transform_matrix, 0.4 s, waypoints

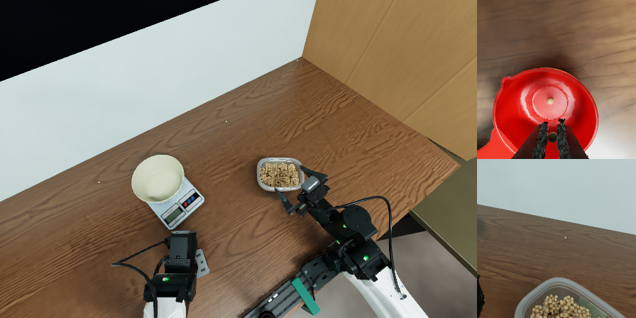R 242 -238 197, 99 9 -7, 10 -97 22, 92. L 234 108 54, 25 -7 -97, -21 -98 2, 4. Camera 138 9 771, 37 -25 -89, -55 -83 1
right matrix: 0.046 0.098 0.994 0.242 0.225 -0.971 0.085 -0.238 0.973 0.219 -0.066 0.197; gripper: 0.092
left matrix: 0.947 -0.205 0.249 0.234 -0.193 -0.979 -0.071 0.108 0.258 0.019 -0.966 0.054; gripper: 0.004

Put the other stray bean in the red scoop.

right matrix: 0.044 0.097 0.994 0.242 0.225 -0.971 0.085 -0.238 0.973 0.219 -0.065 0.197
left matrix: 0.924 -0.262 0.280 0.240 -0.250 -0.965 -0.076 0.111 0.290 0.000 -0.957 0.042; gripper: 0.000
